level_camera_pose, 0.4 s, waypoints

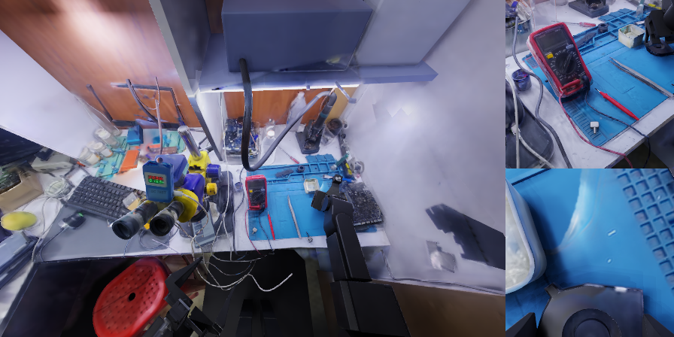R 284 631 222, 16 87 46, 94 1 -34, 56. L -91 452 -25, 52 32 79, 83 0 -55, 100. Base. Camera 654, 0 86 51, 100 0 0
R571658305516587546594501466056 L477613244552532579583500445100 B500500500

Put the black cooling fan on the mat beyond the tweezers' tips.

R570657304515588545594501466016 L477613244552532579583500445099
